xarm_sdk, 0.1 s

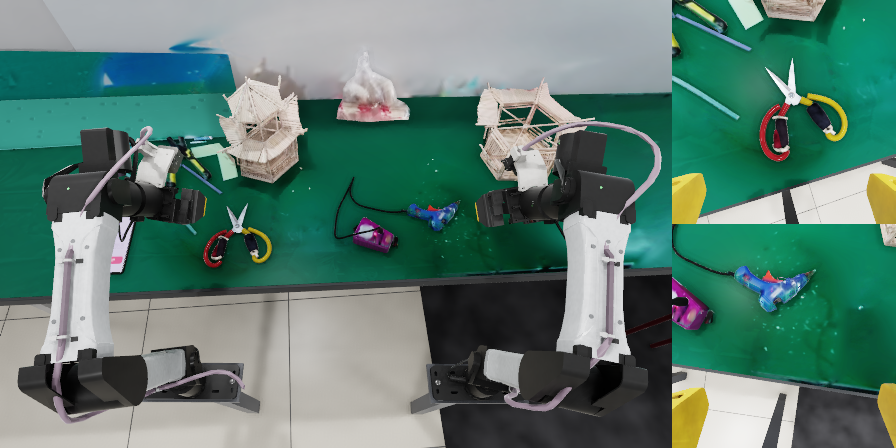R 290 -332 269, 48 14 -87, 22 -97 -4, 87. L 294 308 272, 49 -17 -85, -21 -97 8, 81. Camera -112 -1 929, 48 0 -88, 0 -100 0
right.set_servo_cartesian([290.0, -331.9, 269.4, -177.4, -29.7, 11.4])
right.set_gripper_position(784)
left.set_servo_cartesian([294.5, 308.3, 271.8, 174.9, -31.1, -9.6])
left.set_gripper_position(733)

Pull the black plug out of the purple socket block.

right.set_servo_cartesian([293.9, -309.5, 259.8, -176.7, -33.4, 21.9])
right.set_gripper_position(736)
left.set_servo_cartesian([299.3, 273.7, 265.6, 172.2, -35.5, -18.1])
left.set_gripper_position(655)
